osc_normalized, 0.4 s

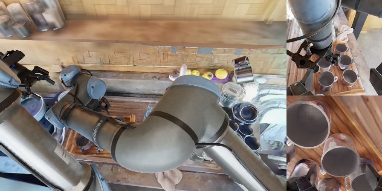R 445 293 94, -16 -21 -96, 80 -61 0, 79. L 449 472 315, -22 -80 -56, -98 16 15, 88. Camera 70 1 870, 57 10 -82, 11 -99 -5

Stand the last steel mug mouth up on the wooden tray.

[0.003, -0.008, 0.007, 0.000, 0.000, 0.000, -0.80, 0.000, 0.002, -0.001, 0.000, 0.000, 0.000, -0.99]
